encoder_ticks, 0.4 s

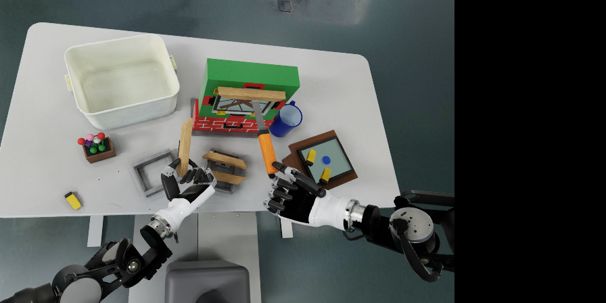R joints 91 -46 -1 128 115 -29 28, 337 -17 260, 86 51 3, 1 4 -100, 17, tips -63 125 174, -72 166 192, -67 123 143, -86 121 132, -107 126 124. L joints -19 39 -23 -113 -110 -18 -5, 378 148 116, 94 24 -23, 14 -90 -41, 18, tips 31 116 190, 33 172 200, 40 128 150, 61 130 141, 82 136 135. Camera 195 170 748, 31 -19 -93, 0 -98 20
3079,1527,2039,3510,3358,1719,2367,17,-63,125,174,-72,166,192,-67,123,143,-86,121,132,-107,126,124,1827,2490,1787,765,794,1846,1990,18,31,116,190,33,172,200,40,128,150,61,130,141,82,136,135

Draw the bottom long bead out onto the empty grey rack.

3103,1527,2007,3511,3360,1740,2357,0,-63,125,174,-72,165,191,-67,123,143,-86,121,132,-107,126,124,1895,2443,1737,740,683,1766,1998,0,31,116,190,33,172,200,40,128,150,61,130,141,82,136,135
